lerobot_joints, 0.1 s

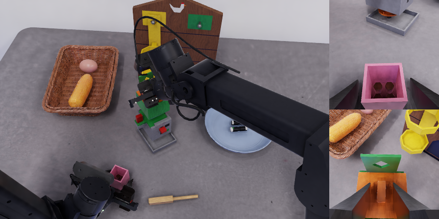R joints 44 109 95 -30 7 6, 399 56 177, 57 41 -71, 58 -81 -1, 27. L joints -54 85 6 44 -28 -17, 236 127 20, 81 -29 -51, -33 -94 0, 61. Camera -131 -16 743, 64 5 -77, 9 -100 0
{"right_j1.pos": 43.7, "right_j2.pos": 109.3, "right_j3.pos": 95.4, "right_j4.pos": -29.7, "right_j5.pos": 6.6, "right_j6.pos": 5.9, "right_grip.pos": 31, "left_j1.pos": -54.0, "left_j2.pos": 84.5, "left_j3.pos": 6.0, "left_j4.pos": 44.5, "left_j5.pos": -28.4, "left_j6.pos": -17.1, "left_grip.pos": 70}

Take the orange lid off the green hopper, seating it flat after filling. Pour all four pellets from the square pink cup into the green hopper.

{"right_j1.pos": 43.7, "right_j2.pos": 109.3, "right_j3.pos": 95.4, "right_j4.pos": -29.7, "right_j5.pos": 6.6, "right_j6.pos": 5.8, "right_grip.pos": 0, "left_j1.pos": -54.0, "left_j2.pos": 84.5, "left_j3.pos": 6.0, "left_j4.pos": 44.5, "left_j5.pos": -28.4, "left_j6.pos": -17.1, "left_grip.pos": 24}
